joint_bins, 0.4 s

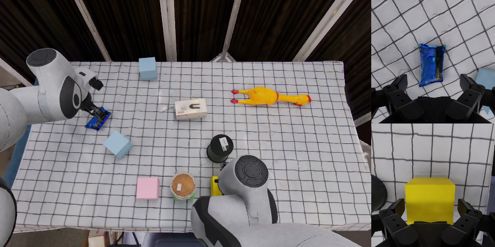R joints -17 -7 39 -171 18 165 49, 296 -160 64, -1 1 -100, -100 0 1, 85. L joints 4 23 4 -122 -2 145 -6, 567 324 81, -1 0 -100, -51 -86 0, 85. Camera 223 -22 838, 37 -1 -93, 0 -100 1

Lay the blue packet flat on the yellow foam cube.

131 102 98 131 119 98 72 255 128 138 128 130 128 135 132 254
